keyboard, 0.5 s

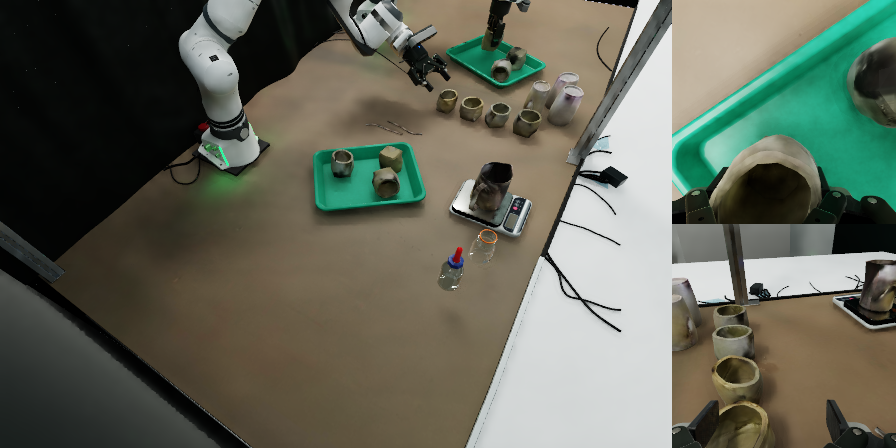R 320 755 1166, 59 44 -68, -75 -1 -66, 90. L 601 807 1548, 0 100 0, -4 0 -100, 72. Camera 865, -5 79 61, 100 6 0

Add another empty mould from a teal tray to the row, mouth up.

R> a60 r19 s113 i28 e12 j21 L> a99 r37 s94 e18 x40
